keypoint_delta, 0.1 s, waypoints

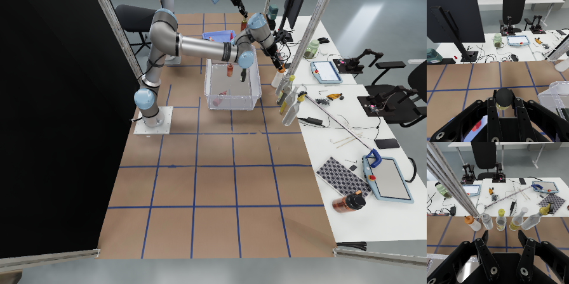R 388 663 904, 64 77 0, 1 0 -100, 75. L 261 710 1611, 64 77 -3, -5 0 -100, 33. Camera 995, -1 87 49, 100 1 0

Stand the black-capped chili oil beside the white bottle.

R501501500499500505499499496 L580510413501500527499500461
